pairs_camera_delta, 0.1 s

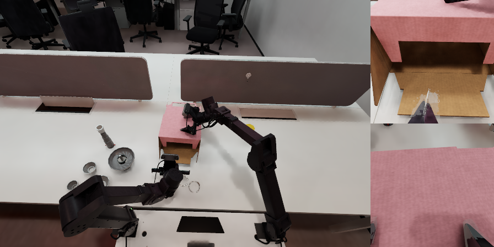R -5 0 890, -80 23 55, 21 -76 62, 87. L -62 183 805, 6 -46 89, 100 7 -3, 0. Camera 817, 2 -64 -77

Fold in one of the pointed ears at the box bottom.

R: position x=+4 y=+9 z=+9 rotation rx=-1.0 ry=+1.8 rz=-0.8 grip=+1 | L: position x=-34 y=+4 z=+11 rotation rx=-2.6 ry=-1.0 rz=-1.1
